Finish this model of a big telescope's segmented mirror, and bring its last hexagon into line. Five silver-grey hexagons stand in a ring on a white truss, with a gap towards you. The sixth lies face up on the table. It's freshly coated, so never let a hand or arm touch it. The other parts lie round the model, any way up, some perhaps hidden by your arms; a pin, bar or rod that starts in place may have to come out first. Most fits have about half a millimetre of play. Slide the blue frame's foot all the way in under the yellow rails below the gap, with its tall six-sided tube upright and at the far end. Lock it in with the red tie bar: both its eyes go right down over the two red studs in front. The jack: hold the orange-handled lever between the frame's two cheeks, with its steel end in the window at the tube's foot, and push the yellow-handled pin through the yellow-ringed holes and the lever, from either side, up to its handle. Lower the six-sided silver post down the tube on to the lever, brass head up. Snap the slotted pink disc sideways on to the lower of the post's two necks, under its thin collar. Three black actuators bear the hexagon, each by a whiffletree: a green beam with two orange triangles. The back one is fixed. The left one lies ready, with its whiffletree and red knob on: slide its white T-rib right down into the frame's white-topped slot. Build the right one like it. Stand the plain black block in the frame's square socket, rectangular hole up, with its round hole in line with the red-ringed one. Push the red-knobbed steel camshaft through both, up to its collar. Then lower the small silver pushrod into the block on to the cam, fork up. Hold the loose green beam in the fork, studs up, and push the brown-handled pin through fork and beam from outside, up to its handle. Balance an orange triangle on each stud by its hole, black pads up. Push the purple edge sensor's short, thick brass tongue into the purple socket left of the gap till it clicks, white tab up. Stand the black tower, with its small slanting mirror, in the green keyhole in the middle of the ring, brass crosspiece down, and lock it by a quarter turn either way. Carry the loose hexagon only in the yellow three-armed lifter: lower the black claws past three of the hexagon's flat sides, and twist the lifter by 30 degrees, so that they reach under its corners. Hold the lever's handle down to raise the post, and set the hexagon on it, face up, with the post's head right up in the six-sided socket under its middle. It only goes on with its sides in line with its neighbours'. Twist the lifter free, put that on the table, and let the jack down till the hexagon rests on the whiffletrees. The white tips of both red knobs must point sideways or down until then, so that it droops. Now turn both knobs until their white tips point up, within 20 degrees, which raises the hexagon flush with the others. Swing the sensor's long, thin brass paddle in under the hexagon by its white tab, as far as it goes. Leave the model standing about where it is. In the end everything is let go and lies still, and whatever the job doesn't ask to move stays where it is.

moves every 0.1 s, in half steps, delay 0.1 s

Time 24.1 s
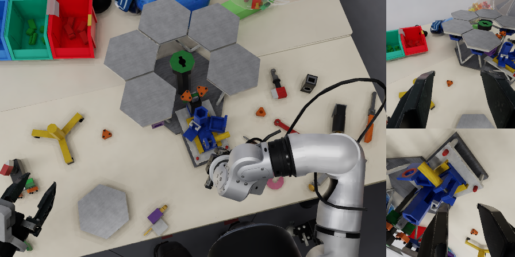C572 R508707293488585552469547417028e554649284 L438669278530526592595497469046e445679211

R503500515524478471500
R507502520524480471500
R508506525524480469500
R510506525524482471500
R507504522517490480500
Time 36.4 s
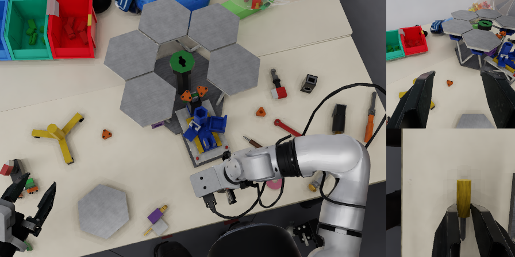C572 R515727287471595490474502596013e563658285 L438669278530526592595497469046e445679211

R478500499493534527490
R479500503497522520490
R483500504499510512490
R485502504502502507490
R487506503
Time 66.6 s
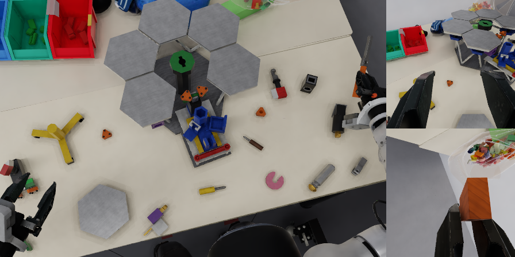C572 R592694349495529596410456509010e595666262 L438669278530526592595497469046e445679211

R475442510514510526491e504490493
R482464506509504514491e501496496
R489478503506500508491
R493484504505498505491
R493484504
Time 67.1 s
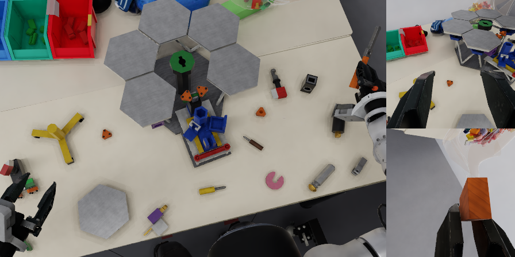C572 R590688350498524597416448511010e596665261 L438669278530526592595497469046e445679211

R493488502
R489488503
R491492502
R496494501
R498496501
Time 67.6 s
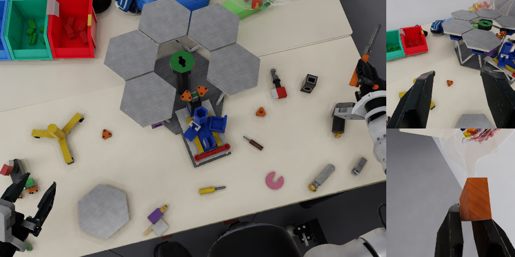C572 R590687350497523597416446510010e596665261 L438669278530526592595497469046e445679211

hold
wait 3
R479502501499494504491e500500502
R420506499496474516491e497504505
R336506489492446533491e493510513
R256496463488414551491e489516520
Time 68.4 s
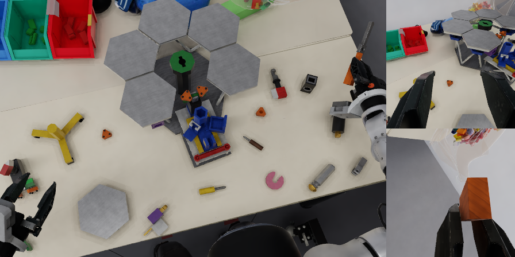C572 R572686349475523594423436495010e595666263 L438669278530526592595497469046e445679211

R205462420489390561491e484518525
R297466430492422541491e489512518
R299440387493412544491e487512519
R286408332496392550491e482514524
R331422358498412541491e485512521
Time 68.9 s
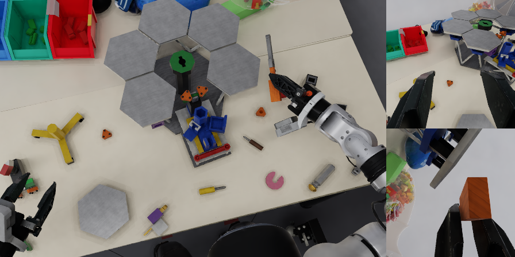C572 R527675329418507556465415460010e592668267 L438669278530526592595497469046e445679211

R367414330499408539491e483508520
R389404296499398539491e480508522
R404394259500384541491e475510525
R454418293501404531491e481508520
R483448358499434520491e486506513
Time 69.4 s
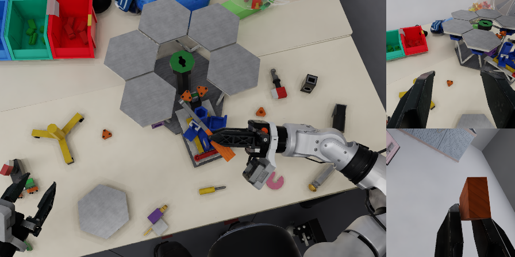C572 R505655286403481487523414455010e588670271 L438669278530526592595497469046e445679211

R495474427498466510491e492504506
R499490469497486505491
R499496487497494503491
R498498489
R498498491
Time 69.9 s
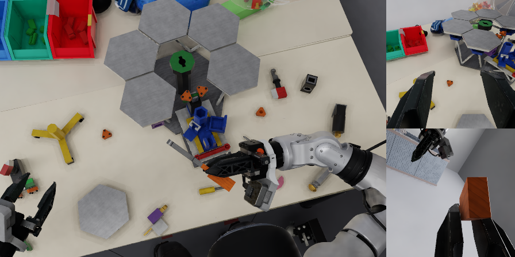C572 R505652278406478474532415458010e587670272 L438669278530526592595497469046e445679211

R499498494
R499498496
hold
hold
R495514503495502497491e498504501
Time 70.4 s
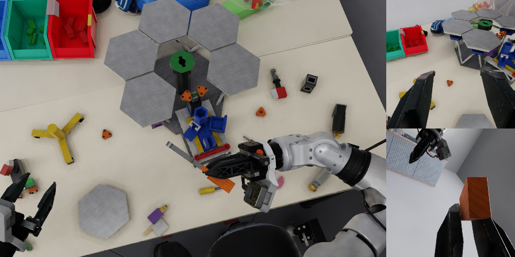C572 R505651277407476473533415459010e587671273 L438669278530526592595497469046e445679211

R483548512487508486491e496512501
R468596521474514471491e491522504
R458644519463520458491e487532503
R459678507457522446491e487538501
R469694484459518441491e486540499
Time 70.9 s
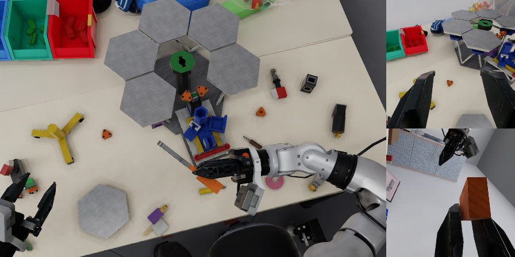C572 R497673282401493487510403477010e585676273 L438669278530526592595497469046e445679211

R484684465463514442491e486536497
R496654456469508449491e491530496
R503606462480504464491e493520496
R504552476492498482491e496510499
R501520486499498494491
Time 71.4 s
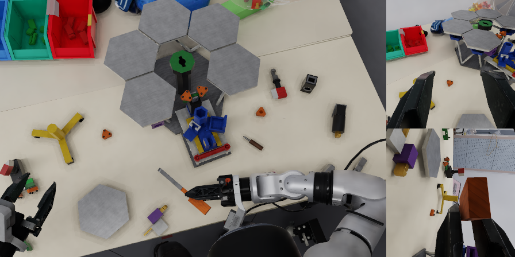C572 R494703277403522493478403500010e583682272 L438669278530526592595497469046e445679211

R500508490
R500504492
R500502492
R500502492
R500502492
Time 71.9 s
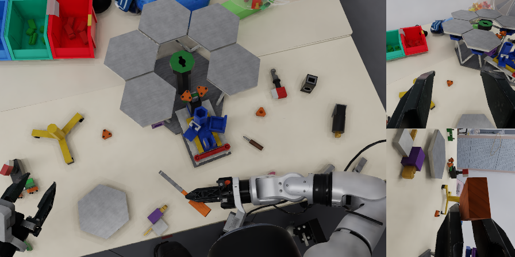C572 R494704276403523493477403499010e583683272 L438669278530526592595497469046e445679211

R501502494
hold
hold
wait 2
R503496511498506501491e505500497
R513490538492524508491e516506483
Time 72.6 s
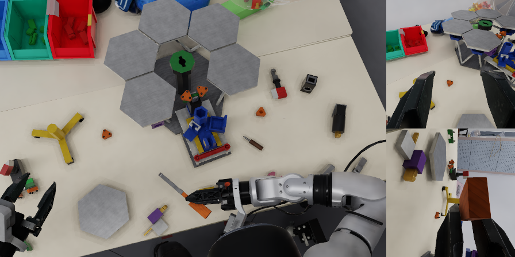C572 R494704276403523493477403500010e584683270 L438669278530526592595497469046e445679211

R533482576487546518491e531512464
R555478604487564521491e541512450
R573478613491570520491e541506448
R576478601496564516491e534498455
R559480572500544510491e522496470
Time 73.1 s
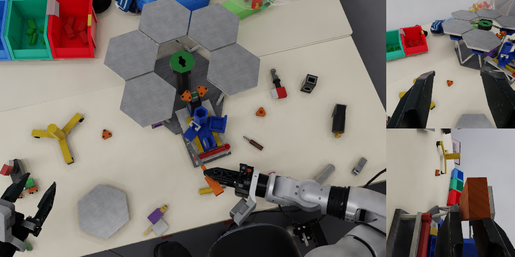C572 R509703295407514533491402516010e590685263 L438669278530526592595497469046e445679211

R530484538502522507491e509496488
R508488516501508504491
R502494507
R501496504
R501498502
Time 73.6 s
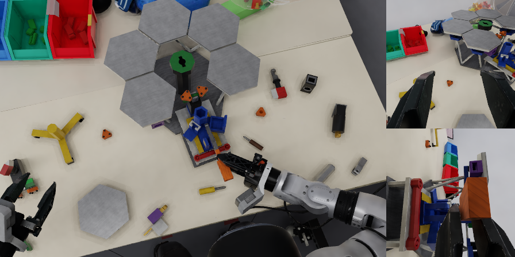C572 R513702300410511542495401517010e592684260 L438669278530526592595497469046e445679211

R501498502
hold
hold
R501504502
R500510502
R500518502
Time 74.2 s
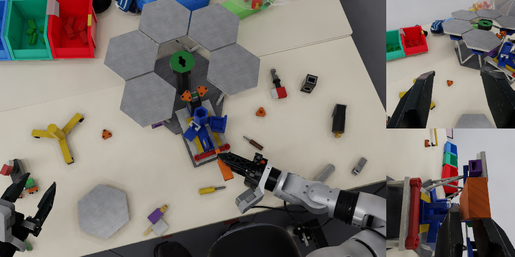C572 R513702301410511543496401517010e592685260 L438669278530526592595497469046e445679211

R499516498
R500512498
R499506498
R499506498
R499504496
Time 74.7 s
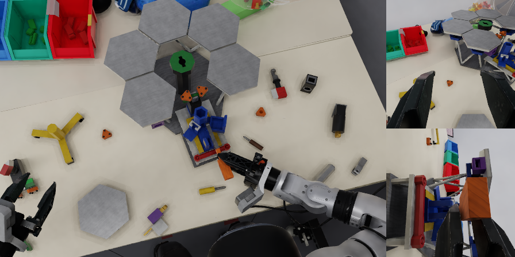C572 R513703301410511543496402517010e592685260 L438669278530526592595497469046e445679211

R499504496
R499504498
hold
hold
hold
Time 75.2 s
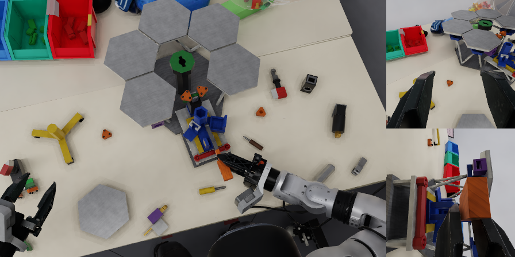C572 R513704301410511542496402517010e592685260 L438669278530526592595497469046e445679211

hold
R499500496500494498491
R498502489501490496491
R500504492501492496491
R500506498
R500508502
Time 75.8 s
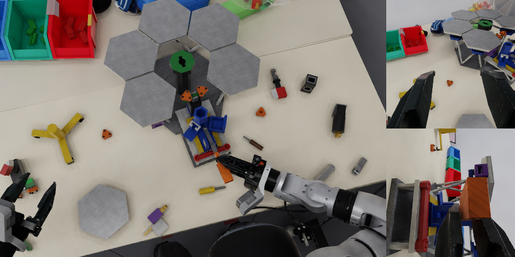C572 R513705299409513538493402517010e592685260 L438669278530526592595497469046e445679211

R500506502
R500508502
R500508502
R500512502
R500514502
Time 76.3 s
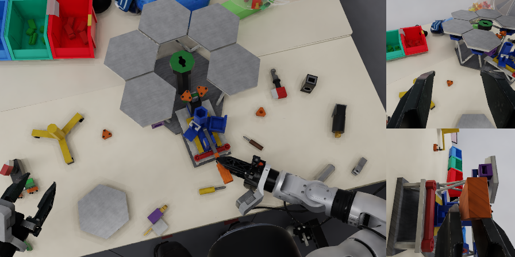C572 R512707299409513538493402517010e591686260 L438669278530526592595497469046e445679211

R500512502
R499508506
R496506509
R494502515
R494500517
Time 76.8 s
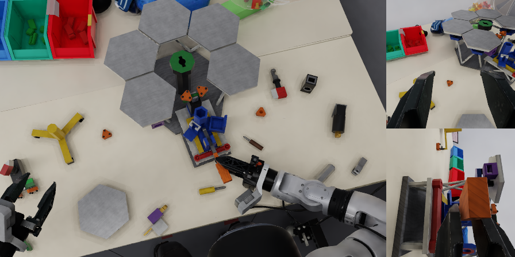C572 R512709301408513538493401516010e590687261 L438669278530526592595497469046e445679211

R495500513
R495500513
R494500515
R494498515
R497500514
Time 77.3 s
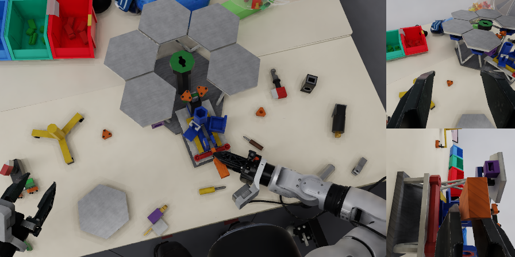C572 R510709303408513538493401515010e588688263 L438669278530526592595497469046e445679211

R497500514
R498498510
R499498506
R499498504
R499498504
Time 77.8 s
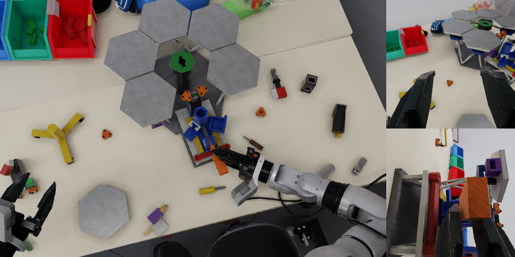C572 R510709304408513538493401515010e588688263 L438669278530526592595497469046e445679211

R499498504
R499496504
R500496502
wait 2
R499498504500502502491
R499498504500506500491
R499498504
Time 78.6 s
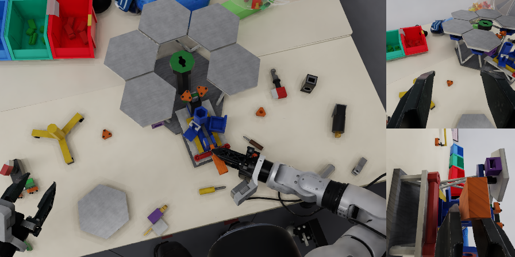C572 R510709305409513540493402516010e588688263 L438669278530526592595497469046e445679211

hold
hold
hold
hold
L522520501497510503482
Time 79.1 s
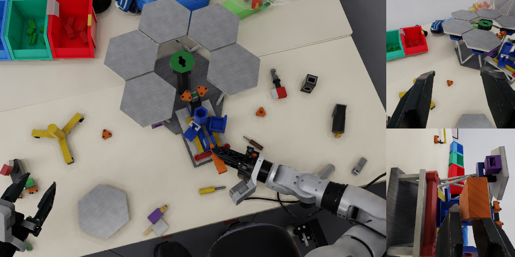C572 R510709305409513540493402516010e588689263 L438669278530526592595497469046e446679211

L547540503494520507482
L542536504496518507490
L546538505496522507500
L552546505494524509500
L557552504492526508500
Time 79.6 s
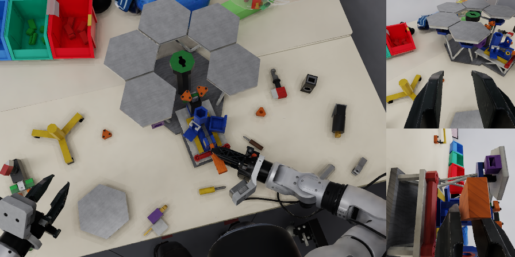C572 R510709305409513540493402517010e588689263 L447677279541531586590500456028e447683210

L561552504492528508500
L563554505494530509500
L559552504494528509500
L561554504494528509500
L563556505492530508500
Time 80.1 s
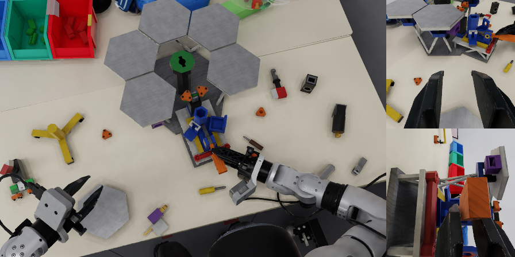C572 R510709305409513540493402517010e588689263 L460688279556538574579503439028e448686210

L561552504492528508500e501502502
L561550504494528509500e499500506
L563552503494530509500
L561550504494528507500
L561550504494528509500
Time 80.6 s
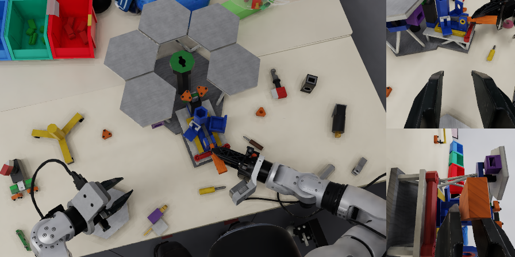C572 R510709305409513540493402517010e588689263 L473700279568546558564503423028e449688212

L563552505494528509500
L561550503494528507500
L561552503494528507500
L563554503494530507500
L559552504494526507500
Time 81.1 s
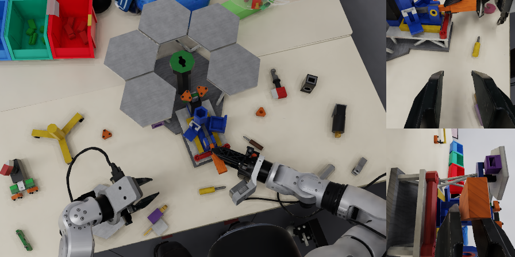C572 R510709305409513540493402517010e588689263 L487712279576553539544503410028e449691219

L561554503492528508500
L559552502492526508500
L555548501494526507500
L539534499495518505500
L533526500497516503500
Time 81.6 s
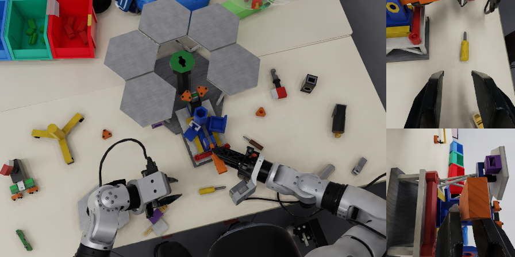C572 R510709305409513540493402517010e588689263 L497721280578559523529500404028e452694227

L531522501497514503500
L531520501500514502500
L524516502500512502500
L520510501500510502500
L520506503500508502500
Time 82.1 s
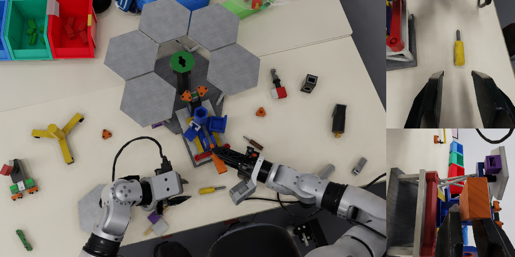C572 R510709305409513540493402517010e588689263 L500726280578561517522499402028e453696230

L520506503500508500500
L520508503500508500500
L520508503500508500500
L516502502502508500500
L510498502
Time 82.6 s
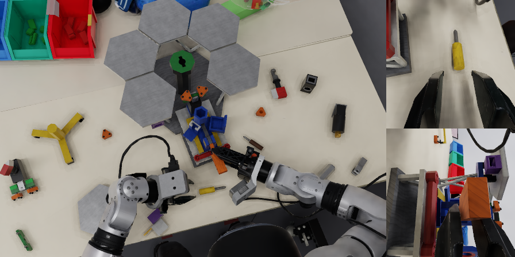C572 R510709305409513540493402517010e588689263 L503728280577562513518498402028e455696232

L508494502
L508492502
L508492502
L508492502
L508494502
L506496501
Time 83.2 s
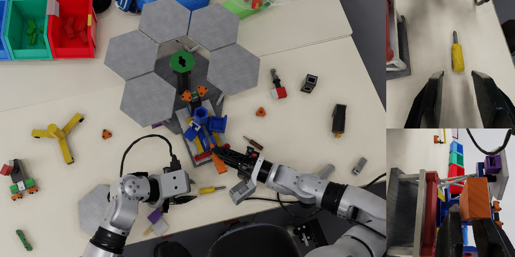C572 R510709305409513540493402517010e588689263 L504728280578562512517499401028e455697233

hold
hold
hold
L512512501500494500500
L523520499500490500500
L525526500500486500500
